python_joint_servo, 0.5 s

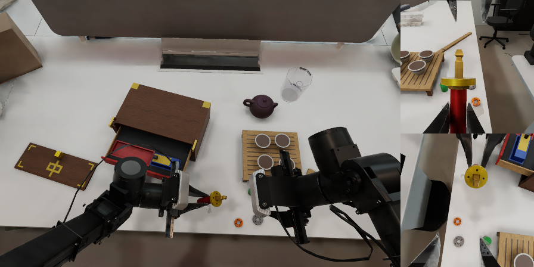R joints 14 90 86 -77 -36 -80, 268 -131 201, -4 59 -81, 99 11 4, 40. L joints -29 95 44 24 56 24, 277 -7 136, 1 -97 -26, -100 -1 0, 16. Camera 154 -3 750, 44 2 -90, 5 -100 0
right.servo_j([0.251, 1.567, 1.495, -1.347, -0.631, -1.396])
right.gripper.move(0.040)
left.servo_j([-0.499, 1.658, 0.766, 0.419, 0.982, 0.427])
left.gripper.move(0.016)

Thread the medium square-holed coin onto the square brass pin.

right.servo_j([0.296, 1.586, 1.412, -1.318, -0.415, -1.501])
right.gripper.move(0.039)
left.gripper.move(0.000)
